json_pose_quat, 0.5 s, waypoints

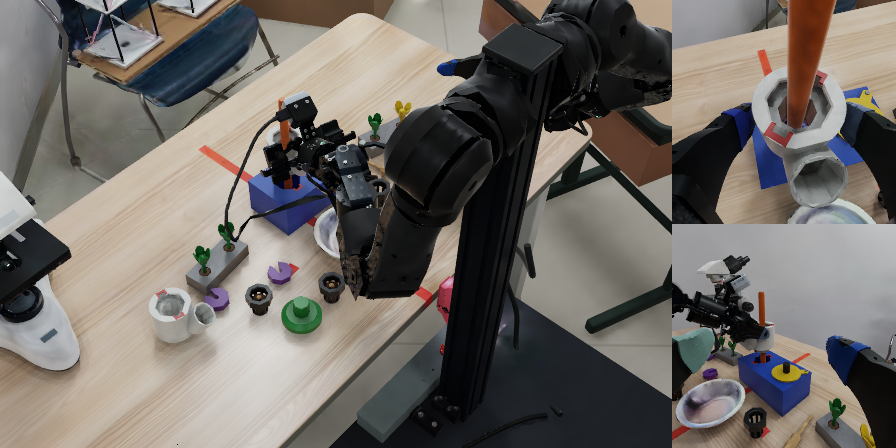R 231 -199 231, 71 67 24, 69 -73 0, 90. L 387 9 153, 85 -25 -46, -28 -96 0, 64. Camera -372 735 1126, 45 -50 -74, -74 -67 0
{"right": {"position": [0.231, -0.199, 0.231], "rotation": [0.291, -0.573, -0.227, -0.732], "gripper": 0.090}, "left": {"position": [0.387, 0.009, 0.153], "rotation": [0.075, 0.846, -0.122, 0.513], "gripper": 0.064}}

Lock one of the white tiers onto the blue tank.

{"right": {"position": [0.230, -0.199, 0.230], "rotation": [0.291, -0.578, -0.227, -0.727]}, "left": {"position": [0.387, 0.011, 0.135], "rotation": [0.073, 0.849, -0.118, 0.510], "gripper": 0.023}}
